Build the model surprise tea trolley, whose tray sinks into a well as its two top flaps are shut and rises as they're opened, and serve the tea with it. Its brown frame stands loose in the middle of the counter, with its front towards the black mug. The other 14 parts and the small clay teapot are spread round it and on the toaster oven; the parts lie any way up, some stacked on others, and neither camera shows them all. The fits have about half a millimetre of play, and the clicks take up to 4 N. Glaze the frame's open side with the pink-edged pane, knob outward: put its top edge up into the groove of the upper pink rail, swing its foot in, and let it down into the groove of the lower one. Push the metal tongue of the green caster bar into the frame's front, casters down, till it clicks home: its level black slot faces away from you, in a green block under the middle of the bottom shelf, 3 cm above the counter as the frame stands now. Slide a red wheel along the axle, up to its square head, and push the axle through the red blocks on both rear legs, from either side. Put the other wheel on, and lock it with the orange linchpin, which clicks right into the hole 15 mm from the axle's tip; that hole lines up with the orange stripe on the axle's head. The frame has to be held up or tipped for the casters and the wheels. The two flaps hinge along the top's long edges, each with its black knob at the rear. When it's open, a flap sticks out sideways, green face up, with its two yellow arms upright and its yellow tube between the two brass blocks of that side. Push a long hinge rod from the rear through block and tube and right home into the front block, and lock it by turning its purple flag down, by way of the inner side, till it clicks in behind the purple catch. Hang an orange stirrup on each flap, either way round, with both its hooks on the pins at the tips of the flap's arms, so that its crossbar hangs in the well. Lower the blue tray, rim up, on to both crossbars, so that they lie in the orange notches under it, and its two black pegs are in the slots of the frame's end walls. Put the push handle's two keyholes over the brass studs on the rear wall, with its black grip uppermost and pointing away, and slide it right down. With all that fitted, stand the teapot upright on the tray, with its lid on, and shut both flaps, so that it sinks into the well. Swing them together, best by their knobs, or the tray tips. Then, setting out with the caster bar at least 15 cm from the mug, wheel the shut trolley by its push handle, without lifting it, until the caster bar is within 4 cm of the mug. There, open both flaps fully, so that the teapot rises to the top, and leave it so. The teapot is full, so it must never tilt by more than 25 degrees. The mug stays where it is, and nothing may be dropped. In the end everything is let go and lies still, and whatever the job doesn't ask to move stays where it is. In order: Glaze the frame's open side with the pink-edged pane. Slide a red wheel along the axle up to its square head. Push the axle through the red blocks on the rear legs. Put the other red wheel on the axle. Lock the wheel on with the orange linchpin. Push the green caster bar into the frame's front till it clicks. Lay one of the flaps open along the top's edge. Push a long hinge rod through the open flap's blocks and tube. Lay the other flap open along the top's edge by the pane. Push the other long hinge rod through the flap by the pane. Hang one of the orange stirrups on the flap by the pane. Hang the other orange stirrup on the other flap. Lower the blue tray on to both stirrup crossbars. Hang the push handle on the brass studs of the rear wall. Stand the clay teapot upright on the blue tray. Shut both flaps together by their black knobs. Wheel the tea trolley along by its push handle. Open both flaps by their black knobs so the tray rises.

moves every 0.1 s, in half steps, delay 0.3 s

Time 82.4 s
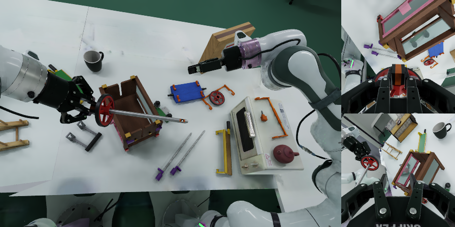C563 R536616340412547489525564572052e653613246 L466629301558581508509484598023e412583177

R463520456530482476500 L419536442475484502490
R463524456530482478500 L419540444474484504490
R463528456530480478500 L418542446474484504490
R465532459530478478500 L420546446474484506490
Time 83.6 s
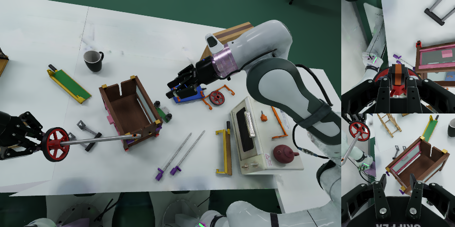C563 R521624322431571487514531594052e645604244 L435643276560579487494520598023e412588167

R481560475525472481500 L438580459473486508490
R485562478523470481500 L441584461471486510490
R486564482523472481500 L445584464471488510490
R487566487521470480500 L450588470471488510490
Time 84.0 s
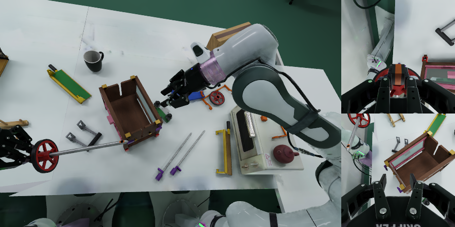C563 R517632317440579486503519598052e642602245 L425653268559578480488533594023e413587168

R488568489521470480500 L451592472471488510490
R490570491519470482500 L454596477471488510490
R491570494519468482500 L457602484472488512490
R495572495519468482500 L460606488472488514490
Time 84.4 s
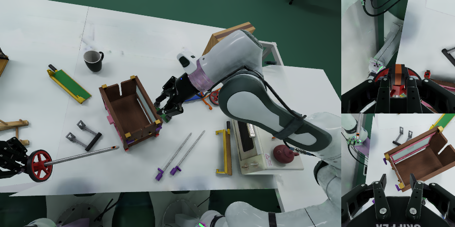C563 R515639314448585486493512599052e639601246 L420663263559577474484543589023e414586170

R495570497517468481500 L461608491472490514490
R497570497517466481500 L466610494472490514490
R499570498515466481500 L470612495474490514490
R500566500514468483500 L474606498474492514490
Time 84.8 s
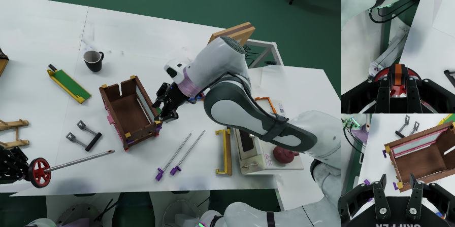C563 R513650312459590486479505598052e635600248 L415678259558574466478555581023e413583179

R500552500511474486500 L478584499480494514490
R501544502511478488500 L483574502482496514490
R503540503509478490500 L489564504487498513490
R503538503508480492500 L491558504489498514490
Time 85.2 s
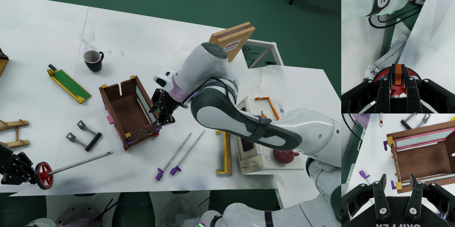C563 R512658312468594486466503594052e631600250 L413691258558571460473563573023e410580189

R503534503508482492500 L493552504491500512490
R504530501508484494500 L495546505493500511490
R504526501506486493500 L497542505494500509490
R504526501506486493500 L497538505494498509490
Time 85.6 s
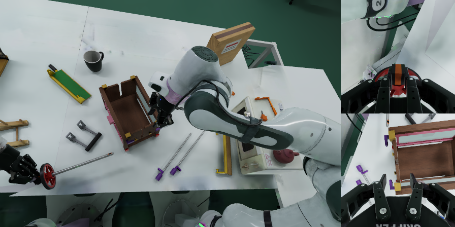C563 R512663312472595486460502592052e629599252 L413698258557570457471566570023e408579196

R502524500506486493500 L499538506496498509490
R502524500506486493500 L501536506496498509490
R502520500505488495500 L503534507496498509490
R503516503505490495500 L503528507496498507490
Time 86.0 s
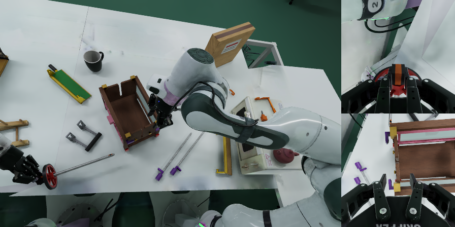C563 R513665312475596486456502590052e628600252 L413702258556570456470567568023e407579200

R503512503505492497500 L503522507498498508490
R503512503505492497500 L503518507499498506490
R503510503505492497500 L503516507499498506490
R503510503503494497500 L503514507499498506490
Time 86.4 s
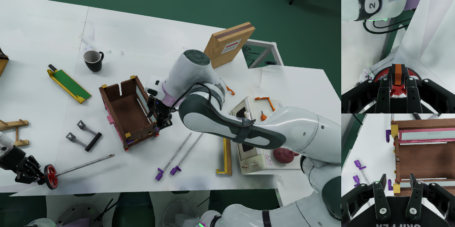C563 R512666311476596486454502589052e627599253 L413704258556570455470568567023e406579202

R502508500503496497500 L503514507499498506490
R500506500 L503512505
R499504498 L503508503
R497502497 L501506502
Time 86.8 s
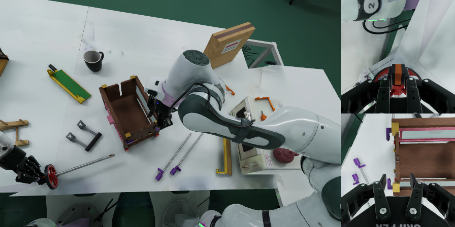C563 R513667312478597487452501588052e627599252 L413705258555570455468567567023e406579203

R497500497
R497500497
R496498499
hold
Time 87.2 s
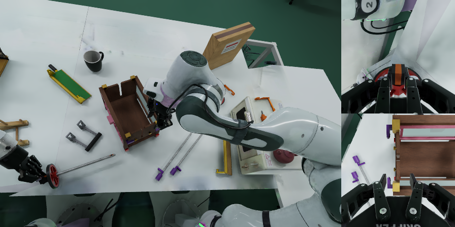C563 R513668312480597487451501587053e625598251 L413706259554571455467567566023e406579204

hold
hold
hold
hold
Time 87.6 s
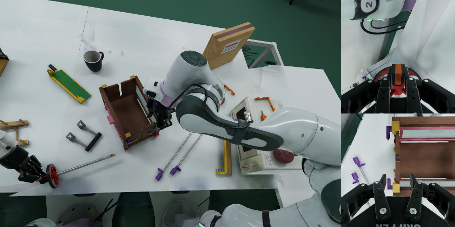C563 R513668312479597487452501588053e625598251 L413706259554571455467567566023e406579204

R497518497500498502483
R493530494500498502483
R491540494500498502484
R491532494
R491528496
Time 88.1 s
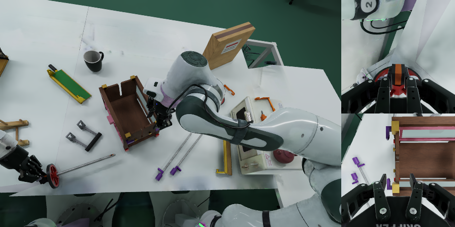C563 R513669312478597487452501588045e625598251 L413706259554571455467567566023e406579204

R488522497
R488522497
R488522499
R488522499
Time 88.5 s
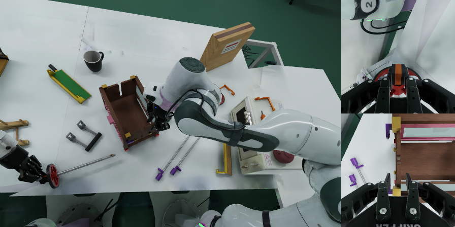C563 R512673311477596486452501588036e626598252 L413706259554571455467567566023e406579204

R488522499
R488520499
R490516500
R491510502
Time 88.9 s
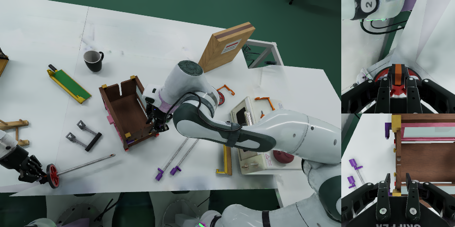C563 R511677310477596486452501588036e625598252 L413706259554571455467567566023e406579204

R493506503
R493504504
R493504504
R495504503
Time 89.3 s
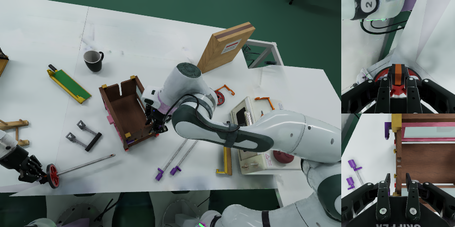C563 R511678310477596486452501587036e625598253 L413706259554571455467567566023e406579204

R493502503
R496500501
R496498501
hold
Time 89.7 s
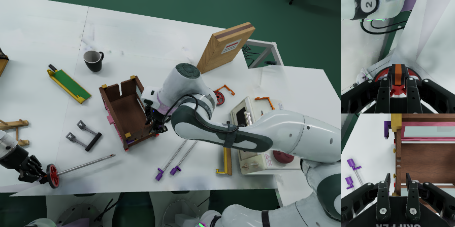C563 R511679310478597487450501587036e625598253 L413706259554571455467567566023e406579204

hold
hold
hold
hold
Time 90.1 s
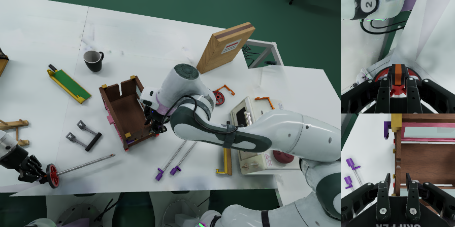C563 R510679310478597487450500587036e625599254 L413706259554571455467567566023e406579204

hold
hold
hold
R504500501500500498464
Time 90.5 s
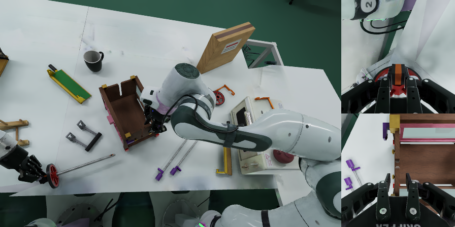C563 R510678310477596487451500587036e625599254 L413706259554571455467567566023e406579204

R504500501500500498464
R504500501500500498465
R502500499500500498481
R502500500500500498490
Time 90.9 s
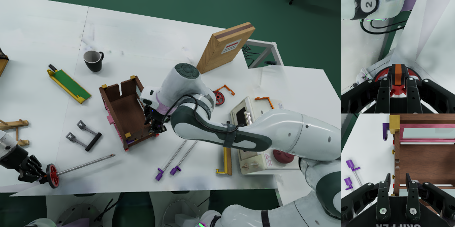C563 R510678310477596487451500587019e625599254 L413706259554571455467567566023e406579204

R502500500500500498490
R502500500500500498490
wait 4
R498492508497500497490
R495482513493500494490
R491474519489500493490
R488464524489502495490
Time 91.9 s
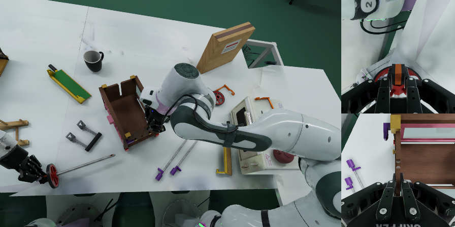C563 R510678310478597486451501587010e624599255 L413706259554571455467567566023e406579204

R481458526486502497490
R481458526486502499490
R482466508490506500490
R483476492493510503490
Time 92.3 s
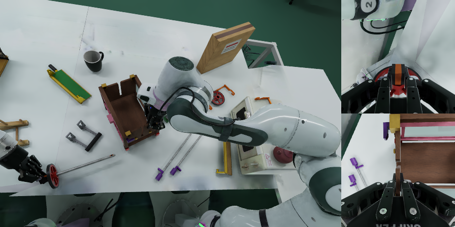C563 R510677312483597482451507587010e621600257 L413706259554571455467567566023e406579204

R485482478497512505490
R487484478497510505490
R488486474497510505490
R490488471499510506490
